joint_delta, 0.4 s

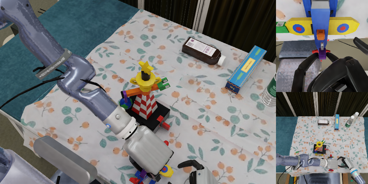R joints -21 -98 48 -93 11 -17 -105, 281 -191 58, -2 96 -26, 100 1 -2, 47, tips -37 61 130, -37 128 137, -33 84 80, -50 84 71, -68 90 65. L joints -86 -93 -10 -85 105 22 -2, 235 -118 78, -51 0 -86, -2 -100 1, 13, tips 45 73 127, 49 111 133, 39 83 79, 54 84 68, 70 91 59. Camera 9 -247 822, 48 32 -82, 55 -83 0

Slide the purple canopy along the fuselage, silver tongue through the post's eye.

R498499499499500501499506t500501500i500500500r500500500 L500502498498498499501487t500500500m500500500
